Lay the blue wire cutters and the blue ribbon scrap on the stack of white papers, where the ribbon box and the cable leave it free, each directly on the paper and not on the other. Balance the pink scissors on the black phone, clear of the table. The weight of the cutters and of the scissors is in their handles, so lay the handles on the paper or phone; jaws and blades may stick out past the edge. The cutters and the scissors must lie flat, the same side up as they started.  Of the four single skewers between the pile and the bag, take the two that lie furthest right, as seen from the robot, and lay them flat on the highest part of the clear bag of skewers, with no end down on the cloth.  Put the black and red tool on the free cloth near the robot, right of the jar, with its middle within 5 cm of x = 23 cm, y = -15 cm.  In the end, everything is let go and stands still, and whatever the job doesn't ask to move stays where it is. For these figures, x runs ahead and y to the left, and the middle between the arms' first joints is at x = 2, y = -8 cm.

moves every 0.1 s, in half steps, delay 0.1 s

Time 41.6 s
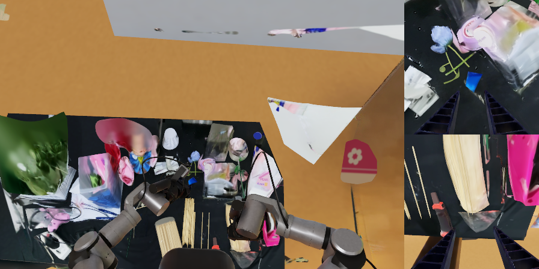C561 R539812307500600499600500496059e595725283 L487833374546572551574500433041e419760287

L504502505
hold
hold
L509518505
L516534510
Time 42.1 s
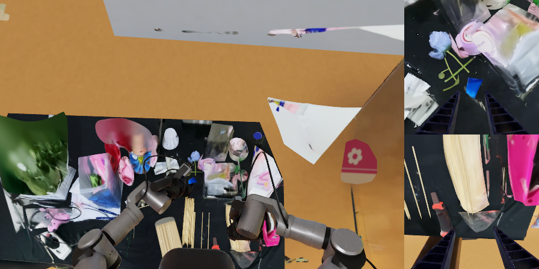C561 R539812307500600499600500496059e595725283 L489836375547572551574500432041e424759289

L515540508
L506536508
L501526506
L499516503
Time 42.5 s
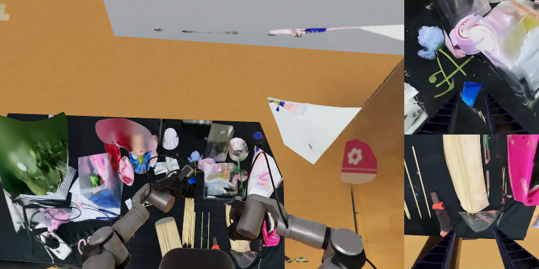C561 R539812307500600499600500496059e595725283 L490842376547572551574500432041e430759290

L500506500500498500495
L501504497500500500495
L501502497498500501493
L501502497497500499493
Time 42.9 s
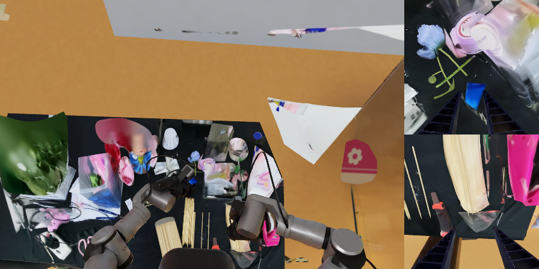C561 R539812307500600499600500496059e595725283 L491842377547572551574500433034e431759290

L499504498500500500493
L499502498500500500493
L501502497500500500493
L501502497498500501495
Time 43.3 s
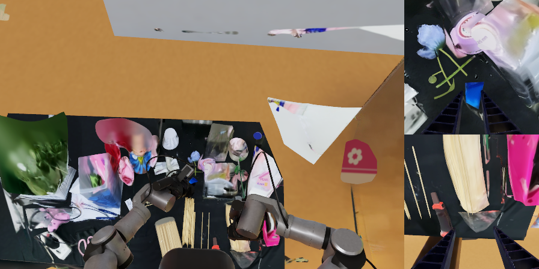C561 R539812307500600499600500496059e595725283 L491842377547572552574500433030e431759290

L499502498500500500495
L499502498500500500506
hold
hold
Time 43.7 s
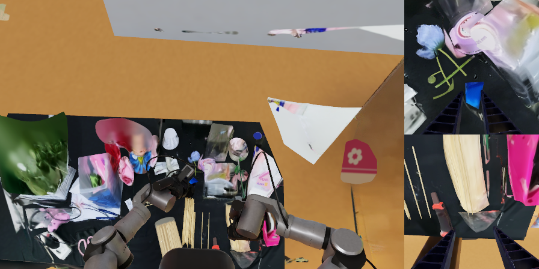C561 R539812307500600499600500496059e595725283 L491842377547572552574500433030e429759290

hold
L495476489
L489450478
L477424471499496498500
L470412461499492498500
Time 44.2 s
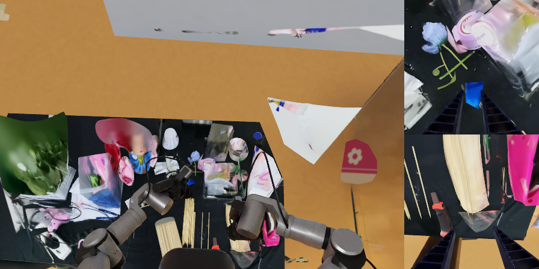C561 R539812307500600499600500496059e595725283 L485833371544574551576499436030e419760285

L439438452496480500500
L420466446491468500500
L401488444489462501500
L401486448492460502500
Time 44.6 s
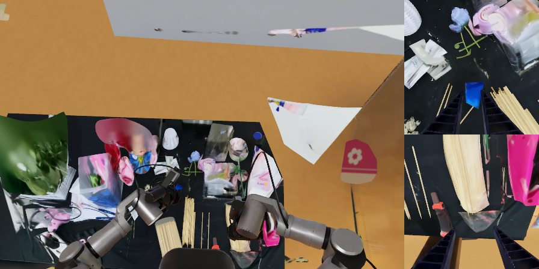C561 R539812307500600499600500496059e595725283 L470828361532578554588497453030e406762276

L399490447494460501500
L401488448496460500500e467518423
L398492445498458501500e473518417
L400490446502456499500
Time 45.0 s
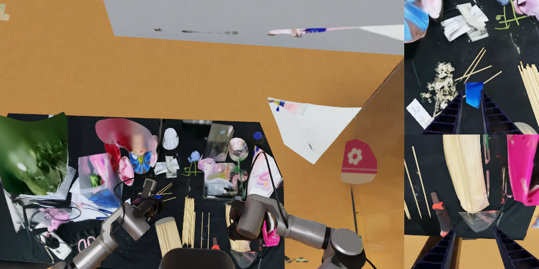C561 R539812307500600499600500496059e595725283 L448827349513581557598497482030e398765261

L398492445502458499500
L397492448504458500500
L393494454506460499500
L395498458506462499500
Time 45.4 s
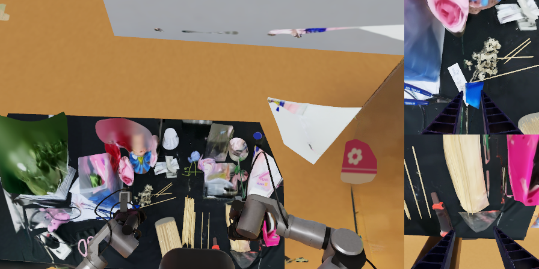C561 R539812307500600499600500496059e595725283 L426827338495580560599497513030e394765245

L391498473509464500500e496496433
L396502482511468499500e501496442
L395506494511470499500
L393510499509474500500
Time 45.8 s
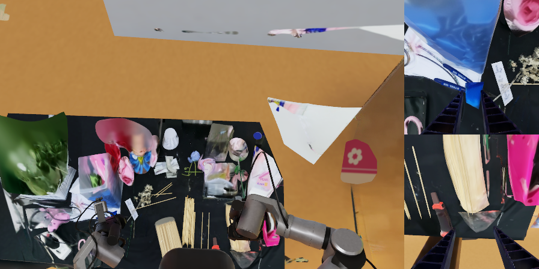C561 R539812307500600499600500496059e595725283 L402828333479576562592495538030e392763233

L395510509509476500500
L394512512509478500500
L419510513509484500500
L439508507507488501500e507506496
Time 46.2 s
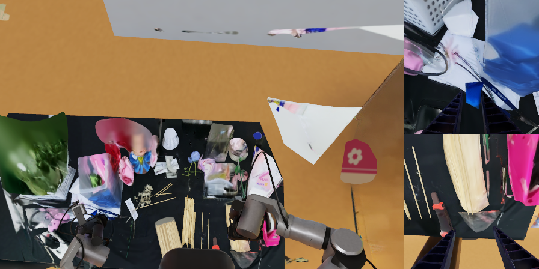C561 R539812307500600499600500496059e595725283 L384831334471573562587493549030e391762230

L472500507504494500500e508506498
L489496505
L499494507
L502496508
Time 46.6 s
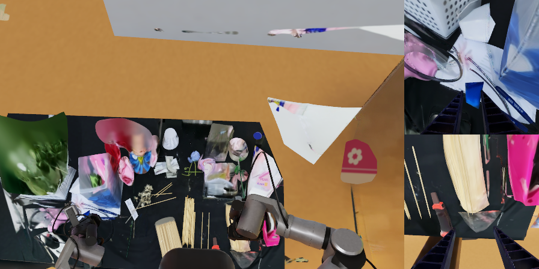C561 R539812307500600499600500496059e595725283 L381831335469572562585492552030e392763230

L502496508
L502494508
L502496504
L502498504
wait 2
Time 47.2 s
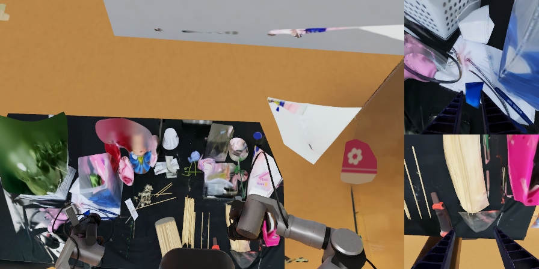C561 R539812307500600499600500496059e595725283 L381831335469572562585492552030e392763230

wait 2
L495512507
L491524513
L486534513
L487536515
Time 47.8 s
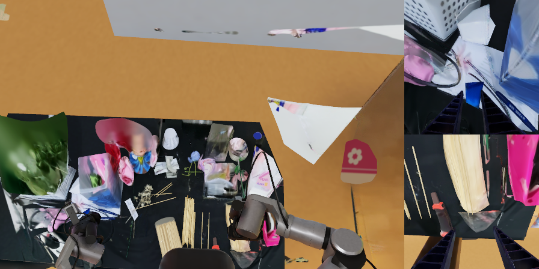C561 R539812307500600499600500496059e595725283 L379835338469571563585491551030e392764232

L491530509
L495522504
L498512501498500501514
L498504501498500501510
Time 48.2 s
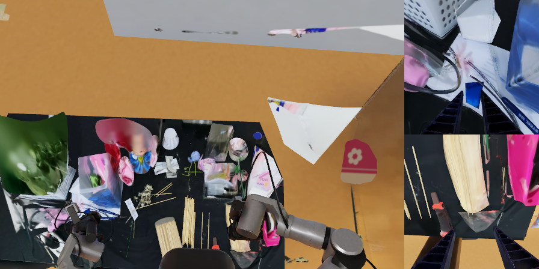C561 R539812307500600499600500496059e595725283 L378839339469572563585492552034e393765235

L500502500500500500505
hold
hold
hold
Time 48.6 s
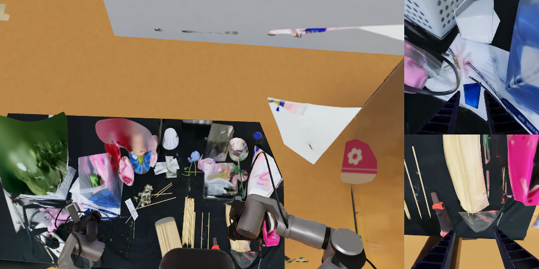C561 R539812307500600499600500496059e595725283 L378839339469572563585492552040e393765234

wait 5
L503478492
L508456485
L513430480500500500505
L516416474502500499505
L518404469503502501514
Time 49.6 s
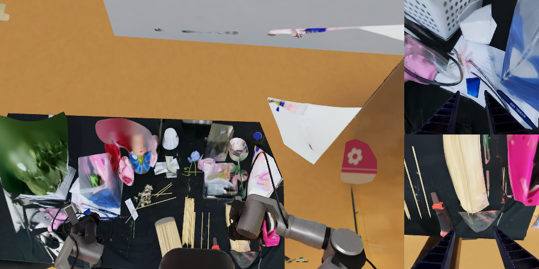C561 R539812307500600499600500496059e595725283 L381825333469572562585492552046e389760229

L520400464502502499511
L517418476502502499511
L510442484501500502506e497490484
L507472492e505500491
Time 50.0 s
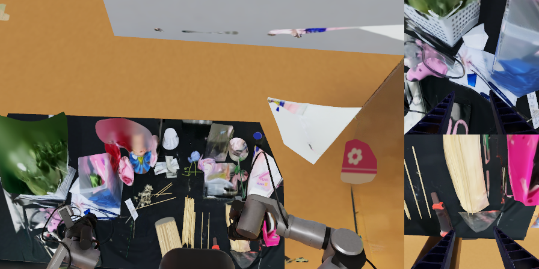C561 R539812307500600499600500496059e595725283 L383812328468572562585493552059e386756224

L504490500
hold
hold
hold
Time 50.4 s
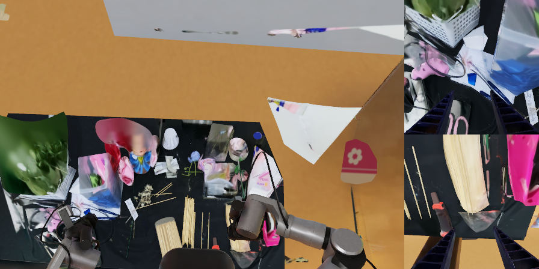C561 R539812307500600499600500496059e595725283 L383811328468572562585493552059e387757224

hold
hold
hold
hold
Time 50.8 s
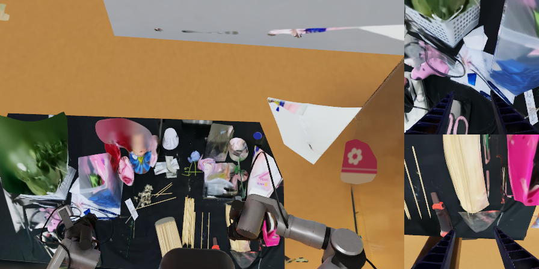C561 R539812307500600499600500496059e595725283 L383811328468572562585493552059e387757224

hold
hold
hold
hold
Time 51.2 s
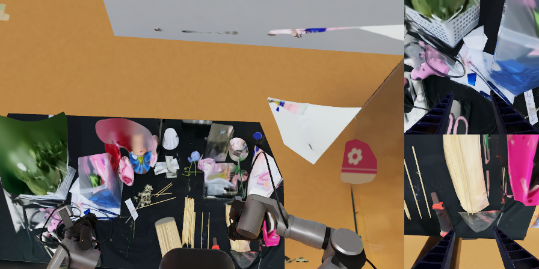C561 R539812307500600499600500496059e595725283 L383811328468572562585493552059e387757224

hold
hold
hold
hold
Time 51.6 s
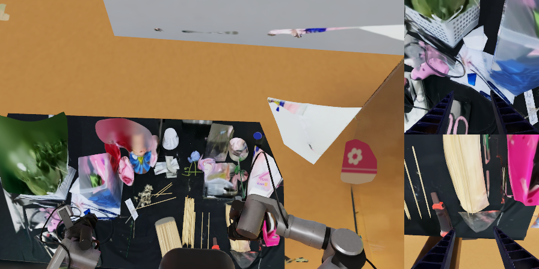C561 R539812307500600499600500496059e595725283 L383811328468572562585493552059e387757224

done
